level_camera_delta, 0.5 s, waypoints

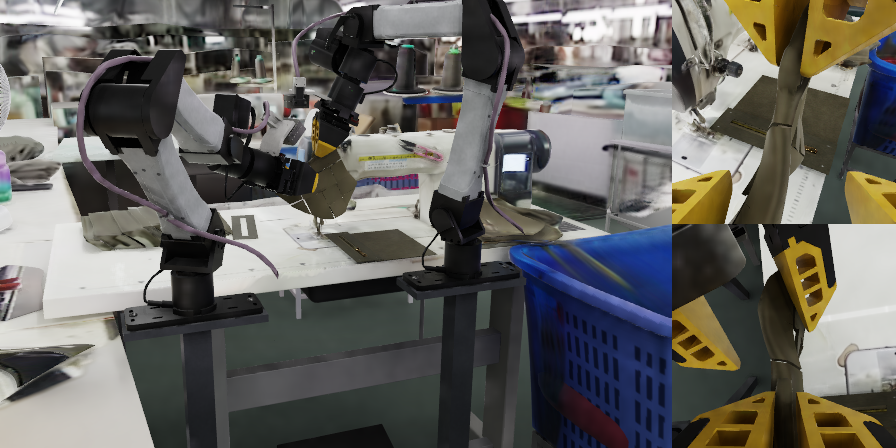R -30 197 1233, -43 90 -11, -25 0 97, 9. L -63 250 1210, 70 35 62, 67 -1 -74, 55. Camera 418, 0 27 96, 100 0 0

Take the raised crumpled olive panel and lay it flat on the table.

R500500500500500500491 L501503498499500500496
